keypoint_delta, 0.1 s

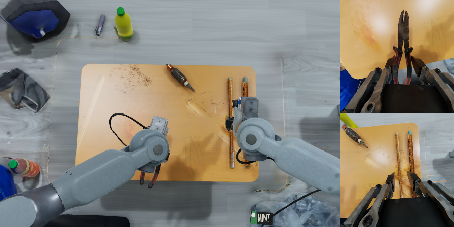R 217 1273 272, 0 94 35, 100 0 -1, 33. L -39 1293 162, 3 100 8, 96 0 -29, 42. Camera 1365, 1 98 22, 100 -1 0

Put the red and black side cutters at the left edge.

R500500500495500500504500500 L467494514462500513541500488
